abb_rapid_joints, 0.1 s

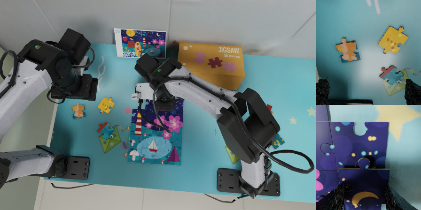R joints 50 118 85 -57 0 -41, 246 -19 19, 0 0 -100, 100 0 0, 44. L joints -20 81 67 -76 0 -22, 215 235 129, -1 0 -100, 3 -100 -1, 77. Camera 3 -17 854, 27 2 -96, 8 -100 0
T_ROB_R: MoveAbsJ [49.9,117.7,84.6,-56.6,0.1,-40.9], vmax, fine, tool0;
T_ROB_R: g_MoveTo 44.1;
T_ROB_L: MoveAbsJ [-19.9,81.0,67.2,-76.4,-0.1,-21.9], vmax, fine, tool0;
T_ROB_L: g_MoveTo 77.4;

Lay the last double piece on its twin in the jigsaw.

T_ROB_R: MoveAbsJ [50.0,117.6,83.9,-56.5,0.2,-40.8], vmax, fine, tool0;
T_ROB_R: g_MoveTo 33.6;
T_ROB_L: MoveAbsJ [-19.9,81.0,67.2,-76.4,0.0,-21.9], vmax, fine, tool0;
T_ROB_L: g_MoveTo 80.2;
